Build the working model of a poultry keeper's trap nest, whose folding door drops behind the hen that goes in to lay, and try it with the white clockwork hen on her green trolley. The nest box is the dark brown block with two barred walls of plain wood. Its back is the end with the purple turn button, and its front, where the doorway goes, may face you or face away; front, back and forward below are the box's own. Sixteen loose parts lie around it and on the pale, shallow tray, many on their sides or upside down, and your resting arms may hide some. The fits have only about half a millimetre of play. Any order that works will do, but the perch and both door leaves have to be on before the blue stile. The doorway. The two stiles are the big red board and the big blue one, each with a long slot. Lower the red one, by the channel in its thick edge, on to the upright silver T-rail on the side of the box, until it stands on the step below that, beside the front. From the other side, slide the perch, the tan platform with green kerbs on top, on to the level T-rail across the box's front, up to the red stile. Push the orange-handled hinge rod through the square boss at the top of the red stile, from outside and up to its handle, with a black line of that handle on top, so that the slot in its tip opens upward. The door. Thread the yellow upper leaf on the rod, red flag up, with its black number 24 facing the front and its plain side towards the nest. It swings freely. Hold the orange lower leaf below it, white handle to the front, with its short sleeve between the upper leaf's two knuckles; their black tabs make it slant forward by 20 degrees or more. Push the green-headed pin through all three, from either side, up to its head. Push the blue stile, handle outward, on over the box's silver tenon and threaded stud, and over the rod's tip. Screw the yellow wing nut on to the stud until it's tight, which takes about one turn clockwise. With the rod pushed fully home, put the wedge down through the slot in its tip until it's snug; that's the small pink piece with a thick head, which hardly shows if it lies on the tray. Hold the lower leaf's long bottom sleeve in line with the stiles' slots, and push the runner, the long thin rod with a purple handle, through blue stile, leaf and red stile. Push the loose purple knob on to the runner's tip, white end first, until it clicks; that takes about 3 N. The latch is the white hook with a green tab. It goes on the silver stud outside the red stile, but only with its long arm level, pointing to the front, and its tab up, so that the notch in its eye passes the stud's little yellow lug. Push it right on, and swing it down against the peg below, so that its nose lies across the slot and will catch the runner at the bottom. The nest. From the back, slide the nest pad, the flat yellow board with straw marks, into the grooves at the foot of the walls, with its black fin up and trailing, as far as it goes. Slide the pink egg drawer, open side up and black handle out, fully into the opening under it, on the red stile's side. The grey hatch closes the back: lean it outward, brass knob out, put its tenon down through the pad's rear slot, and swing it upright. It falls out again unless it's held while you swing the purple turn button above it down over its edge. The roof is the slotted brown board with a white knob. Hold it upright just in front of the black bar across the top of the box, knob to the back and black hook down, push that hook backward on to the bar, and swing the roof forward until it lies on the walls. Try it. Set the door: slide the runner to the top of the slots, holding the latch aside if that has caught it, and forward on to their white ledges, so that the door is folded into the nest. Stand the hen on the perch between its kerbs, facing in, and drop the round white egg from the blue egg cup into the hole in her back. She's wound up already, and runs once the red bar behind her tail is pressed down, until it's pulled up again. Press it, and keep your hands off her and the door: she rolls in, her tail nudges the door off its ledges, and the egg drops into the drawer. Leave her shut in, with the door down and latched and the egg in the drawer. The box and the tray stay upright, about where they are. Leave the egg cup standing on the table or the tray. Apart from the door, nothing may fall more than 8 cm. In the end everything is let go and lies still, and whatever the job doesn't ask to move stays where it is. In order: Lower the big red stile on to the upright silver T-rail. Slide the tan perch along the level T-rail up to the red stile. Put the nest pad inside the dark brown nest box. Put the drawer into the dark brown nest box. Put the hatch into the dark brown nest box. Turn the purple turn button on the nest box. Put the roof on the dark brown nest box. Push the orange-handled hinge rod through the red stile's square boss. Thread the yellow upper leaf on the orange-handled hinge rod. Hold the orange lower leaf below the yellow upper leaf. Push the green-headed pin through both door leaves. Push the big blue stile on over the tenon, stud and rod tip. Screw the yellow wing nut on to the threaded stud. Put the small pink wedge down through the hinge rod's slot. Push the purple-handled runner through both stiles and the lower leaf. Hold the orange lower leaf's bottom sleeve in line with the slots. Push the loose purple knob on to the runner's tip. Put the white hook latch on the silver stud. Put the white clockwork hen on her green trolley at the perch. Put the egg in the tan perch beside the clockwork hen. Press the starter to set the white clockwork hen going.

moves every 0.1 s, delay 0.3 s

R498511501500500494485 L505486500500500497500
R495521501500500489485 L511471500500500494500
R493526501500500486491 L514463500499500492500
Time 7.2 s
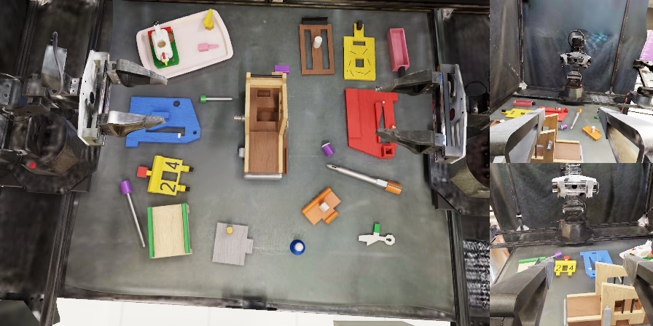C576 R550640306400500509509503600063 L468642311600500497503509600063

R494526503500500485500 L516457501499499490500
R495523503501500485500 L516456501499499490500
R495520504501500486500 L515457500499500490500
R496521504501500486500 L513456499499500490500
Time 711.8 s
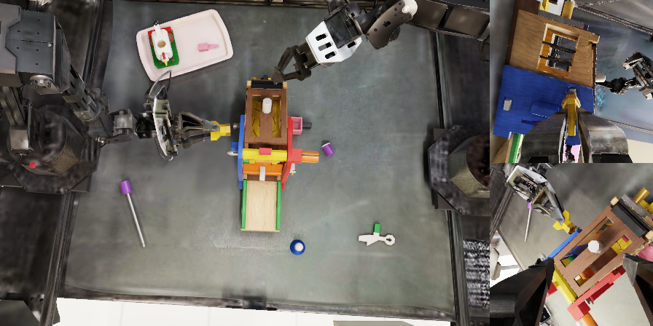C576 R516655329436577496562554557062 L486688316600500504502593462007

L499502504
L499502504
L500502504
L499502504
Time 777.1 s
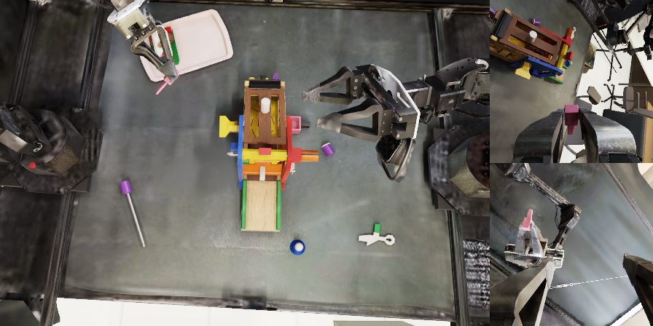C576 R521625299402501481513432427063 L474637317549566443484571568015

R502505503476504498500 L513504493501519488490
R502506503476503497500 L513504493501519488490
R503507503476503497500 L513504493500518488490
R503507503477504498500 L513503492500518487490
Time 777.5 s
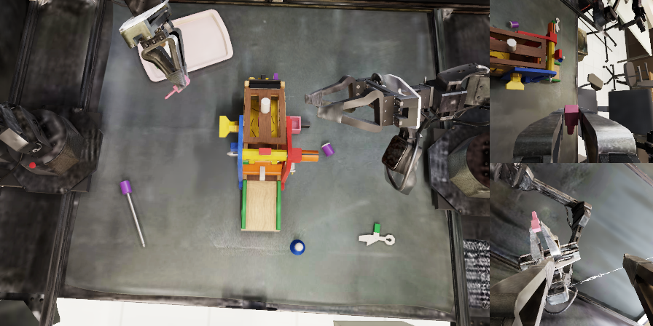C576 R522625300401500486507415447063 L477640315541563434510569572015

R503508502477504498500 L513503492499518487490
R503509502476503498500 L513503491499518486490
R503509503476503497500 L513503491499518486490
R503510503476504497500 L513503491498517486490
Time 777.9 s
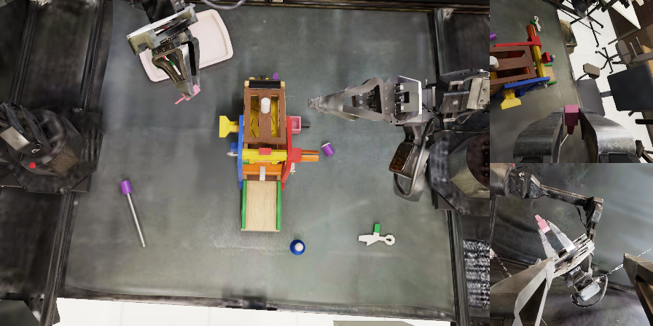C576 R523627302400500491502404472063 L480642312534559426535565568015

R503510502476504498500 L513503491497517485490
R503511501476503498500 L512502491497517484490
R503512502476503497500 L512503490497516484490
R503511502476503497500 L512504490497516484490
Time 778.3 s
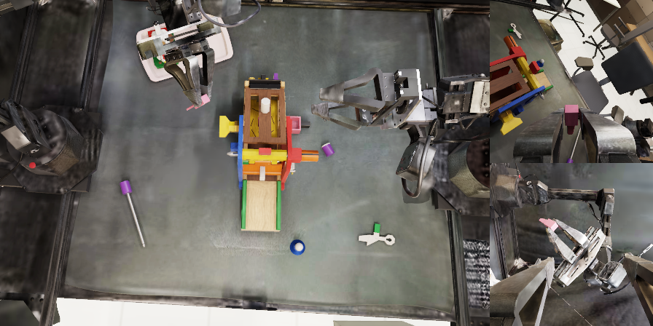C576 R524629303400502496498400498063 L483645309525554419559557557015

R503512501477504498500 L512504490496515484490
R504513500477504498500 L511503490495515484490
R504514500476504497500 L511503490495515484490
R504513500475503497500 L511503490494515483490
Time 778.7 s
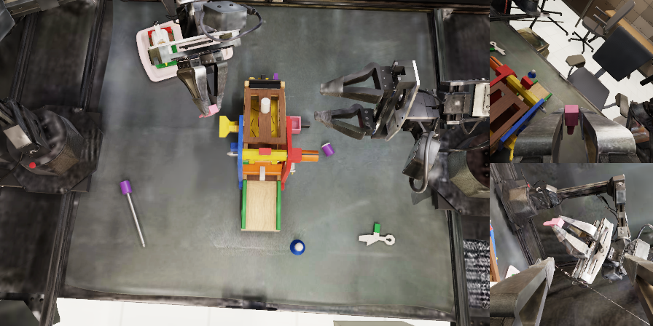C576 R526632304400505499495404526063 L486648306517548414579545541015

R504514500476503497500 L510503489494514483490
R504514500478504497500 L510503489493514483490
R505514499477504498500 L510503490493513482490
R505515498476504498500 L510503490492512482490
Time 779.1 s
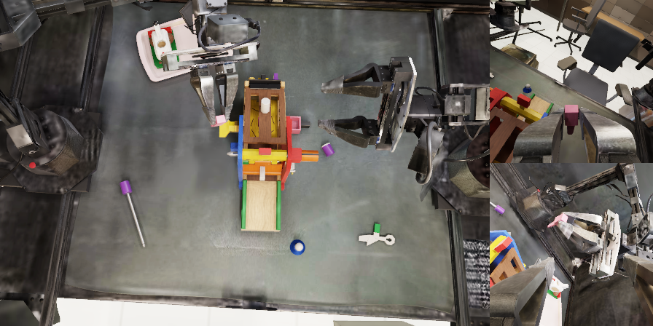C576 R527636305400509502493415552063 L489651303509541409592530523015

R505516498476504497500 L509504490492512483490
R504516498477504497500 L509504490492511484490
R504517498477504497500 L507505492494508487490
R505516497477504497500 L505506494495505490490
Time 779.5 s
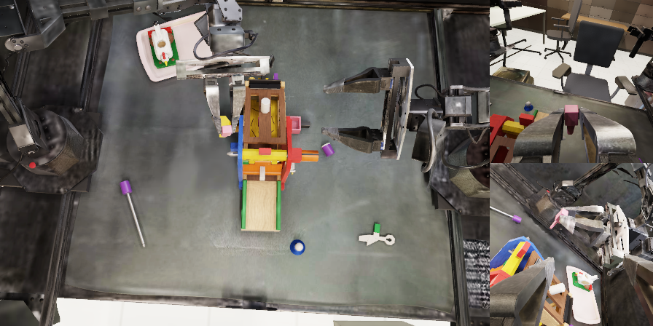C576 R529641305401514504494432573063 L491654300502533406599511506015

R505516497477504497500 L504508497497503494490
R505516496477504497500 L503511499498501497490
R506517496478504496500 L502507499
R506516495478504496500 L502503500
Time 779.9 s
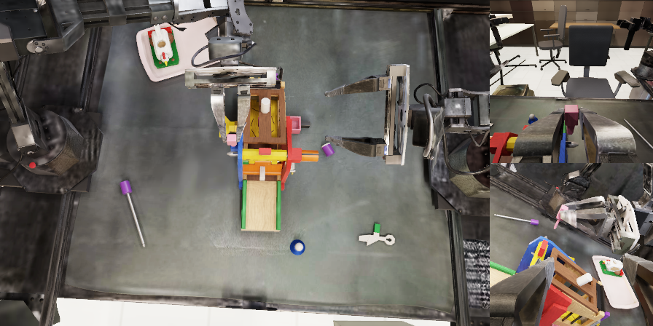C576 R531645304402519505496454589063 L493658298498529404600499497015

R504518495478505496500
R503517495479505497500
R492520497483504497500
R482521500487504498500
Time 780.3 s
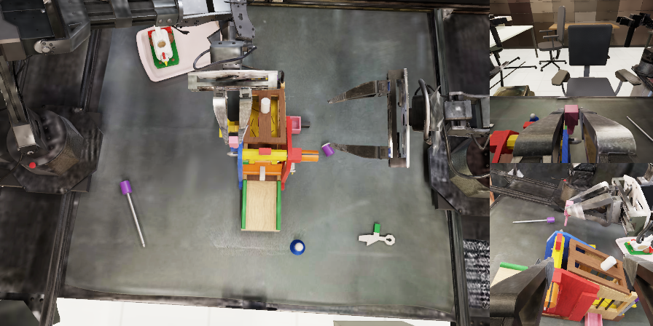C576 R533650303403525505499480598063 L493660298498528404600498497015

R483516501493502498500
R483511500497501500500
R481506500
R481505499
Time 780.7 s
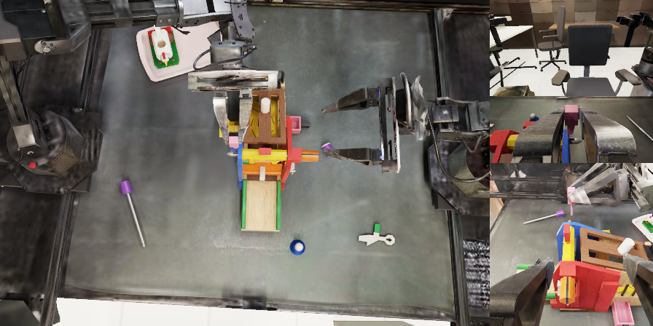C576 R530658303405530505504497600063 L494660298498528404600498497015

R483503499
R485501499500499502500
R487499499
R489500500
